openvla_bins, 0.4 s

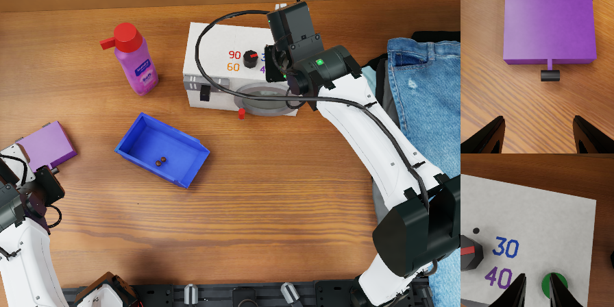R 113 -195 779, 0 -36 93, 100 -7 -2, 17. L -394 63 799, -30 -17 94, 84 -51 18, 48. Camera 894, 0 -33 -95

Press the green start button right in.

137 131 134 121 121 110 15 128 128 128 128 128 128 136
